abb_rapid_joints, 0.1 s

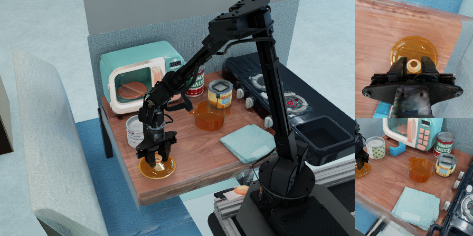R joints 37 18 33 0 36 23, 233 175 35, 1 1 -100, -23 97 1, 23. Camera -377 343 656, 73 -26 -63, -34 -94 0
MoveAbsJ [36.8,18.5,32.6,-0.2,35.7,22.6], vmax, fine, tool0;
g_MoveTo 22.6;

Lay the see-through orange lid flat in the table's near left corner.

MoveAbsJ [37.1,19.1,33.4,-0.3,35.0,22.8], vmax, fine, tool0;
g_MoveTo 0.0;
